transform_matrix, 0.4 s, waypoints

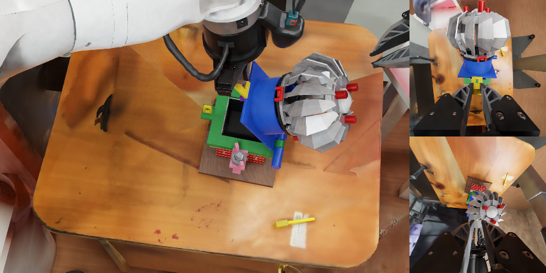R 491 -225 262, -7 76 -64, -100 -9 1, 16. L 478 -39 233, -3 -14 -99, -97 23 0, 12. Camera 95 19 924, 39 -1 -92, -2 -100 0
right matrix: 0.047 -0.996 -0.074 0.491 -0.639 -0.087 0.764 -0.225 -0.768 0.012 -0.641 0.262; gripper: 0.016
left matrix: -0.227 -0.973 -0.034 0.478 -0.962 0.230 -0.145 -0.039 0.149 0.000 -0.989 0.233; gripper: 0.012

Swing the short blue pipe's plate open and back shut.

right matrix: 0.046 -0.996 -0.075 0.490 -0.639 -0.087 0.764 -0.225 -0.767 0.012 -0.641 0.262
left matrix: -0.196 -0.974 -0.111 0.491 -0.856 0.225 -0.466 0.020 0.479 0.004 -0.878 0.164; gripper: 0.000
